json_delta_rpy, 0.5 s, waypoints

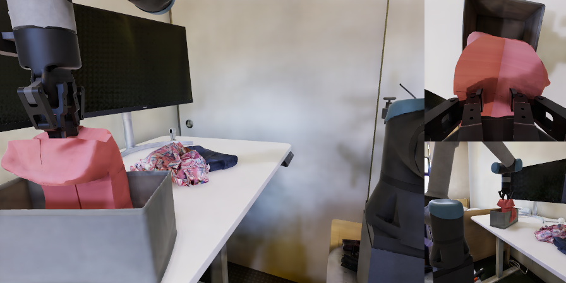R 510 283 208, 1 0 -100, 50 -87 0, 30. Camera 144 518 284, 43 -87 -23, -90 -43 -5

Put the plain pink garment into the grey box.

{"arm": {"position": {"x": -6.1, "y": 11.0, "z": -11.7}, "rotation": {"roll": -0.1, "pitch": 0.4, "yaw": -0.7}, "grip": 0.01}}
